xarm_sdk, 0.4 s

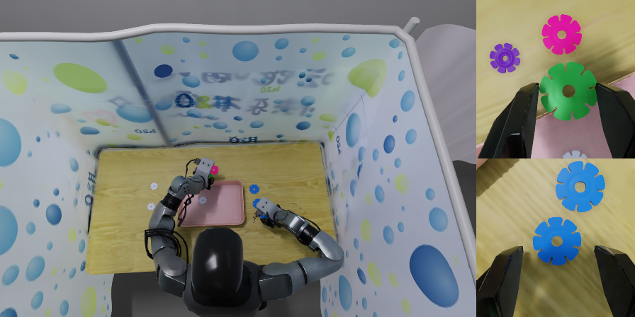R 232 -148 34, 25 33 -91, 79 -61 0, 50. L 364 94 64, 45 -18 -87, -36 -93 1, 39. Camera 44 -23 1134, 36 0 -93, 4 -100 2
right.set_servo_cartesian([231.7, -147.6, 34.2, -179.7, -24.5, 52.4])
right.set_gripper_position(516)
left.set_servo_cartesian([364.1, 94.2, 64.5, 179.3, -29.2, -20.7])
left.set_gripper_position(407)

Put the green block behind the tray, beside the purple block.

right.set_servo_cartesian([231.6, -147.6, 34.1, -179.7, -24.5, 52.3])
left.set_servo_cartesian([377.6, 125.7, 60.3, 180.5, -29.1, -20.3])
left.set_gripper_position(296)
